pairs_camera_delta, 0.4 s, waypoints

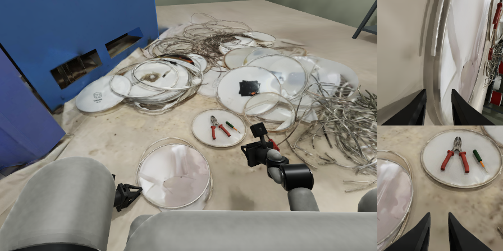R 221 86 661, -31 -13 94, 93 -25 27, 20. L -217 288 737, 69 -1 73, 43 -80 -41, 27. Base. Camera 748, 0 -70 -71

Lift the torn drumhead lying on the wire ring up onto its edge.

R: position x=+0 y=+1 z=+1 rotation rx=+0.1 ry=+0.4 rz=+0.2 grip=+1 | L: position x=+2 y=-3 z=+1 rotation rx=+0.3 ry=+0.4 rz=-0.2 grip=+1
